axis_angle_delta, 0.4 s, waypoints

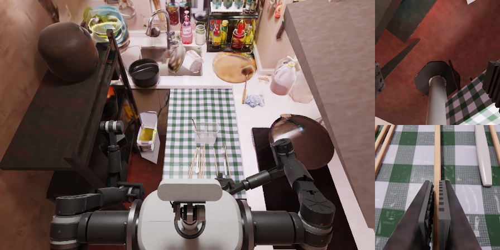R 362 -172 47, 69 4 -73, 4 -100 -1, 5. L 479 424 147, 1 0 -100, 65 -76 1, 80. Camera -132 1 1359, 56 1 -83, 0 -100 -1

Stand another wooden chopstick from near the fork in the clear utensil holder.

right position: 8.1 1.6 7.5; rotation: 0.30 0.24 -0.92 26.0; gripper: 0.0
